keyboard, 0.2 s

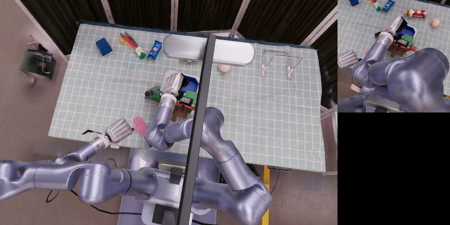R 54 925 371, 23 97 3, -15 1 99, 14, tips -26 96 106, -46 109 133, -41 79 80, -55 82 68, -71 77 58. L -211 1076 219, 0 100 -1, 86 0 52, 40, tips 11 98 126, 30 127 150, 33 77 94, 46 80 80, 63 78 73. Camera 1177, 0 96 28, 100 0 0

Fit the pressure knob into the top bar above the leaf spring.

R> q7 x14 L> z6
